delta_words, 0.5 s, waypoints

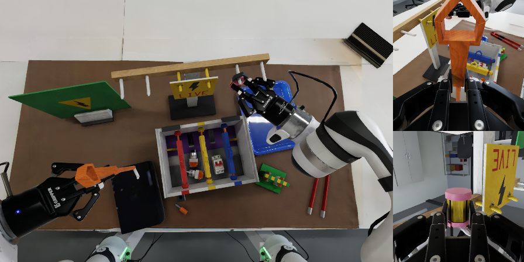R 136 508 220, -78 2 62, -62 -4 -78, 30. L -201 433 -37, 73 52 43, 52 -1 -86, 20. Camera 866, 2 99 15, 100 -2 0

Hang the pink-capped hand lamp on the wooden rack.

R left 2 down 4 away 8 ccw 1 tipright 1 close 30 L near 1 tipaway 0 close 20
